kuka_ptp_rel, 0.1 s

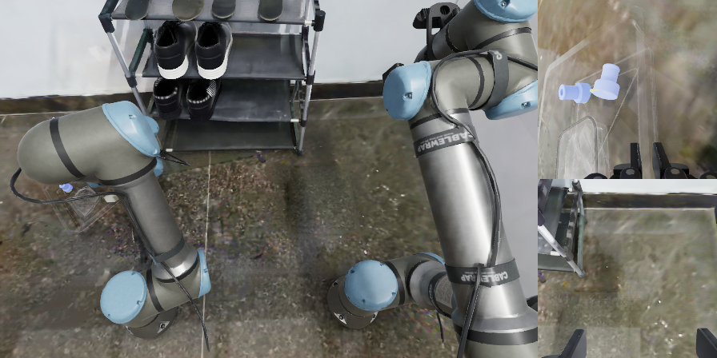R joints -81 -61 -95 -87 87 6, 381 -395 506, 47 1 -88, 3 -100 1, 88. L joints -70 -115 -123 -22 134 -10, 478 530 54, -8 69 -72, 52 -59 -62, 14. Camera -183 -45 993, 55 -2 -84, -4 -100 0

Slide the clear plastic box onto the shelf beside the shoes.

L: PTP_REL {A1 -1.01, A2 2.88, A3 -2.01, A4 0.67, A5 0.11, A6 2.39}
L: GRIP(0.3)
